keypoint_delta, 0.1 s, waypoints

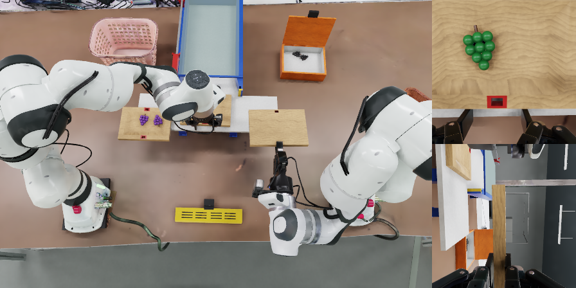R 204 1010 399, 3 1 100, -1 -100 1, 17. L -59 1125 527, 1 100 1, 100 -1 -4, 66. Camera 1267, -1 93 38, 100 1 0

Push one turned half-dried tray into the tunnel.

R500501500499482500499515500 L509500550502500497493498496
